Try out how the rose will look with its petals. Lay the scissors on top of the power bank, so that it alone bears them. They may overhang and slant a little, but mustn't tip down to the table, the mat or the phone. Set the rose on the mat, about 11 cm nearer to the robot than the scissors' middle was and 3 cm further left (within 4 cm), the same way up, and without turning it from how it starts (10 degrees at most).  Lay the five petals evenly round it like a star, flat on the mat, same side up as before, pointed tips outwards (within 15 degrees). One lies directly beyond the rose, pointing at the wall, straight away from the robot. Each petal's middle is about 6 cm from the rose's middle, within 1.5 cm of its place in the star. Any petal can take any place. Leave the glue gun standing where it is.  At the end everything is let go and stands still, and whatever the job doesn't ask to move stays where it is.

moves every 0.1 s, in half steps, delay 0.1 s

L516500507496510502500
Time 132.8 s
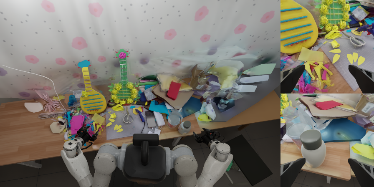C558 R604798350471558576593500535082e572777244 L402801356534558574591499459082e426776246

L529500516494520504500
L547502523489534507500
L556504528485546509500e396456533
L556502530485552511500e380440548
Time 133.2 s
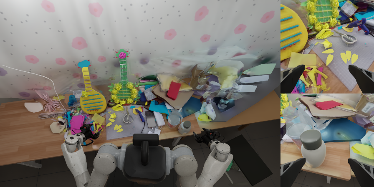C558 R604798350471558576593500535082e572777244 L412800361548565559578500438082e414771252

L551508524483554515500
L549506521485554515500
L545502523489554517500
L543502523491556519460e415408596
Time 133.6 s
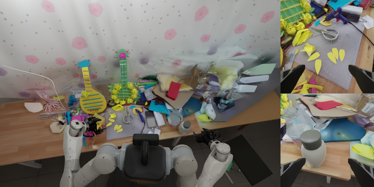C558 R604798350471558576593500535082e572777244 L422801365557576530547499412082e393757268

L541502523493556520460e423384605
L535506518493556522462
L537504517497552518481
L515502513499530512492
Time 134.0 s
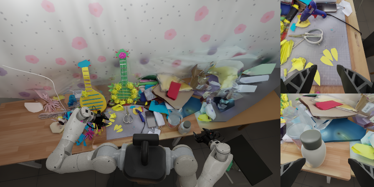C558 R604798350471558576593500535082e572777244 L433801370554584503506500400031e382732291

L507504511499532518500e528324612
L525508514498550522500e551372628
L541510517500558522500
L539510519505556520500
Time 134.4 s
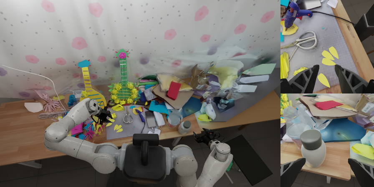C558 R604798350471558576593500535082e572777244 L437802373540591488474499404030e388703314

L539508523509556521500
L538508525509556519500
L540510525511556517500
L538514525513556515500
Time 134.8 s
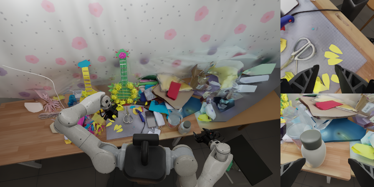C558 R604798350471558576593500535082e572777244 L445803378520597483436499423030e400696331

L543518523515556513500e543502545
L544520525517554513500e539506541
L549526523515554509500
L549532523516554507500
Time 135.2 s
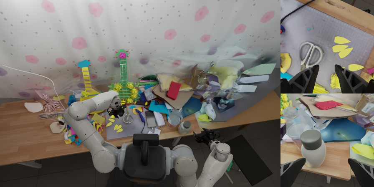C558 R604798350471558576593500535082e572777244 L454808384504599490410499456030e410696340

L546544525516548505500
L548552525516544503500
L539556519508524503500
L531554514
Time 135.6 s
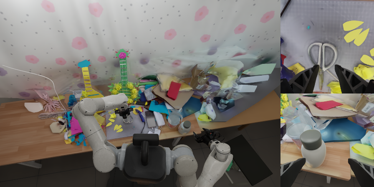C558 R604798350471558576593500535082e572777244 L464818389499600500401499484030e418700347

L513532513
L504508506
hold
hold
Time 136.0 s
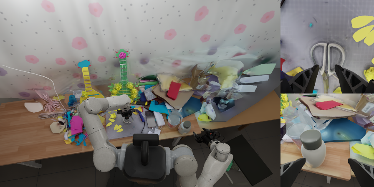C558 R604798350471558576593500535082e572777244 L465822390499600499401499484030e422704351

hold
L502522502
L504544500
L500556496
L498554498
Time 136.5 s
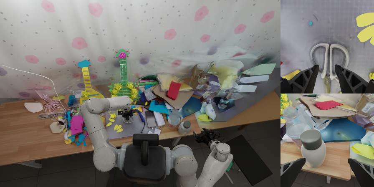C558 R604798350471558576593500535082e572777244 L466829390500600500401500484030e424707352

L496542500
L496528500e523504510
L498514502500500500470e520494507
L496502502500500502470
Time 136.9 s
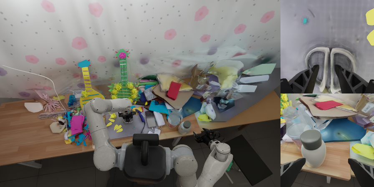C558 R604798350471558576593500535082e572777244 L466835390500600500401500485017e427711354

L496498502500498500484
L498500500500500500484
L498500500500500500484
L498484500
L500468498
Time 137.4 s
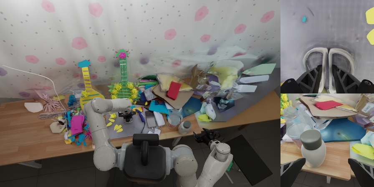C558 R604798350471558576593500535082e572777244 L466834390499600500401499484017e427708353

L500438494
L501416488
L503404482
L504406472
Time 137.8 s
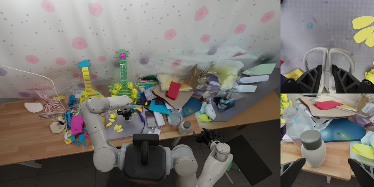C558 R604798350471558576593500535082e572777244 L465818388499600500401499484017e423699349

L504428474
L503450478
L501476486
L502492496
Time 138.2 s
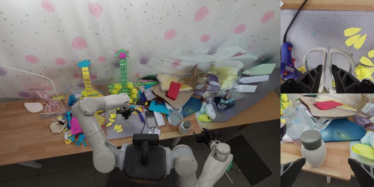C558 R604798350471558576593500535082e572777244 L466807384499600500401499484017e420691344

hold
hold
L506478498500496500490
L514454499500492500490
L554442506502484500490
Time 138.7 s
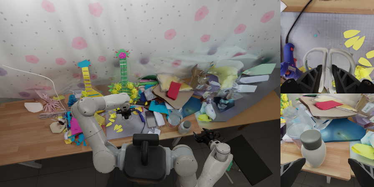C558 R604798350471558576593500535082e572777244 L467803384499600499402499481017e422689344

L590444506502476500490
L612464510502472500490
L615484512502468500490
L618496508500466500490e576528537
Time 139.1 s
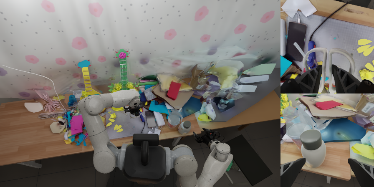C558 R604798350471558576593500535082e572777244 L489795384499600499408499460017e434687347

L618498510500464500490e576536535
L622502510500464498490
L622500510502464498490
L618510510502466498490
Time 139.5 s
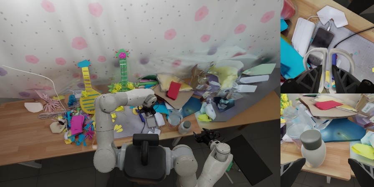C558 R604798350471558576593500535082e572777244 L514795386499600499423499437017e452694352

L617520512500468500490
L599556511500470500490
L586584510502474498490
L546608505500484500490
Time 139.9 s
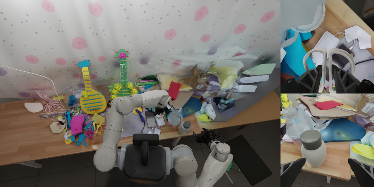C558 R604798350471558576593500535082e572777244 L536806387499600499437499422017e470707354

L522618505
L501596508
L500568502
L500540506
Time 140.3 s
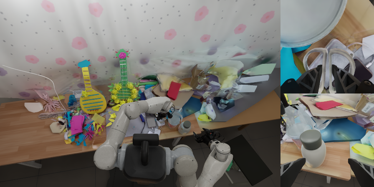C558 R604798350471558576593500535082e572777244 L538826387500600499440499420017e478721354

L500524502
L500508504502500500514
L500504504500500500514
L500502502500500500511e510490497
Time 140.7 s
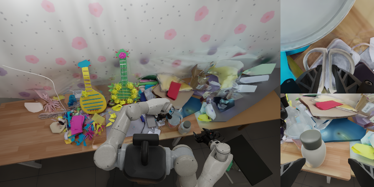C558 R604798350471558576593500535082e572777244 L538829387500600499440499420028e479724353

Le508490497
L498498504
hold
hold
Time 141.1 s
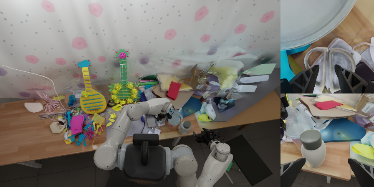C558 R604798350471558576593500535082e572777244 L538829388500600499440499420029e480722353

hold
L498476500
L500452500
L498410502
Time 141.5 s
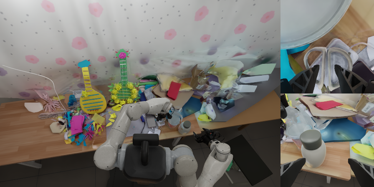C558 R604798350471558576593500535082e572777244 L538824388500600499440499420029e478717353

L496382498
L468380498502508500507
L439396490500514500507
L409434482500528500500
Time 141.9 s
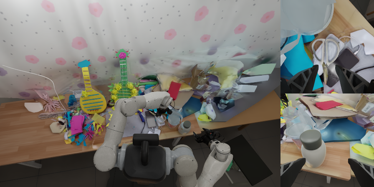C558 R604798350471558576593500535082e572777244 L531800387500600499436499423035e468702353

L395466479500542500500
L387490474498548502500
L389498476500550502500
L391502475500554502500e403480485
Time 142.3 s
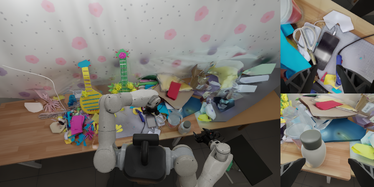C558 R604798350471558576593500535082e572777244 L508796384500600500414500449036e449690350

L395502477498556500500e403488481
L399502475496556500500
L399500479498558500500
L399502479500558500500
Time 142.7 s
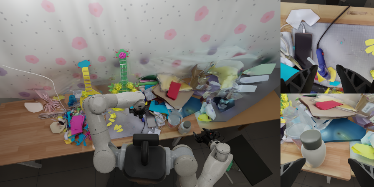C558 R604798350471558576593500535082e572777244 L486796380500600500400500492036e430687345

L399502477500556500500
L403516477498556500500
L405530479498554500500e406548466
L415558478496550502500e415566476
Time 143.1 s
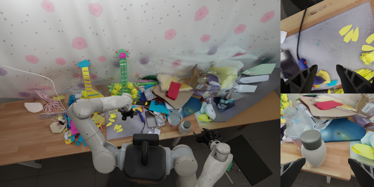C558 R604798350471558576593500535082e572777244 L464799377499600502406498535036e412692338

L429576479496548500500
L445592480496544498500
L457602485496540500500
L469586488498524500500e511524519
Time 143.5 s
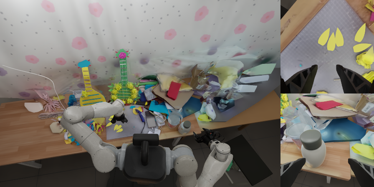C558 R604798350471558576593500535082e572777244 L452818375499600501424499565036e401704336

L478564493498510500500e523500522
L484530499
L492510497
hold
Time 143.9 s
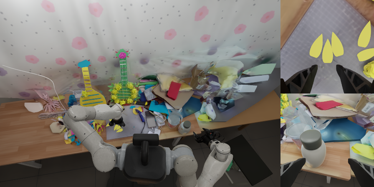C558 R604798350471558576593500535082e572777244 L449826373499600500427499569036e403708339

hold
L500518502
L500538502
L498542498
L498536500e528500524
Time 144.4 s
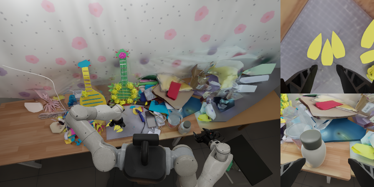C558 R604798350471558576593500535082e572777244 L449832374499600500427499569036e405709341

L500524500e531490522
L496514502
L498510502
L498508498
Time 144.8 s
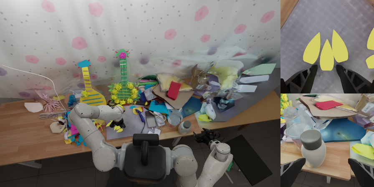C558 R604798350471558576593500535082e572777244 L449836374499600500427499569036e408709344

L500504498500500500479e514490507
L500502500500500500479e515486509
L502502496498500500488
L498502494
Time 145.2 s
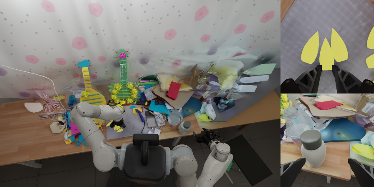C558 R604798350471558576593500535082e572777244 L449836375499600501427498569019e410708345

L498486494
L498470494
L500462498500498498506
L500464498
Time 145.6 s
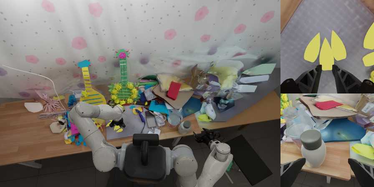C558 R604798350471558576593500535082e572777244 L449831374500600501427499568019e409705344

L500480498e506480496
L502494498e510488503
hold
hold
